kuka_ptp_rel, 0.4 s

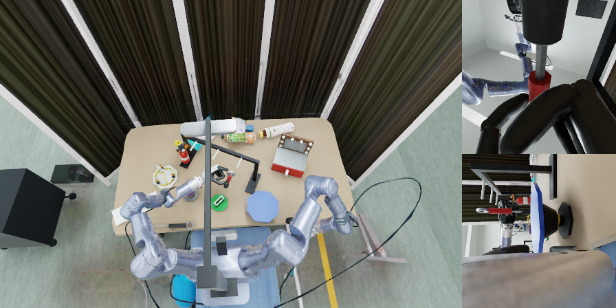R joints 58 -68 -68 -94 -103 67 164, 181 -315 89, 60 78 -16, -9 -13 -99, 25, tips -10 94 126, -24 110 150, -27 73 96, -43 81 86, -57 79 69. L joints -59 -95 -7 -65 96 51 -80, 385 -42 172, -39 -88 27, 90 -42 -7, 19, tips 18 88 119, 43 103 141, 37 72 85, 53 78 76, 67 77 62. Camera -114 -38 1331, 48 -2 -88, -6 -100 -1

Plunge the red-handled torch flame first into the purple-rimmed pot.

R: GRIP(31.6)
L: PTP_REL {A1 -2.62, A2 -1.79, A3 0.28, A4 4.36, A5 0.84, A6 -0.66, A7 -3.61}
L: GRIP(0.0)
